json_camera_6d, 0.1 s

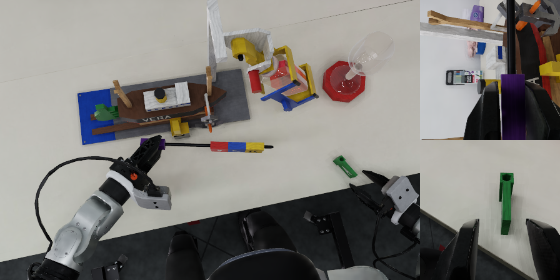R 314 85 805, -61 -52 59, 73 -67 16, 34. L -96 7 706, 57 -70 43, 3 54 84, 15. Camera 844, 0 -19 -98
{"right": {"position": [0.314, 0.085, 0.805], "rotation": [-0.311, -0.529, -0.790, 0.727, -0.667, 0.161], "gripper": 0.034}, "left": {"position": [-0.096, 0.007, 0.706], "rotation": [0.824, 0.462, -0.327, 0.031, 0.539, 0.842], "gripper": 0.015}}

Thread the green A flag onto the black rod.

{"right": {"position": [0.322, 0.083, 0.804], "rotation": [-0.326, -0.522, -0.788, 0.738, -0.662, 0.133], "gripper": 0.035}, "left": {"position": [-0.096, 0.007, 0.706], "rotation": [0.824, 0.462, -0.326, 0.030, 0.540, 0.841], "gripper": 0.000}}
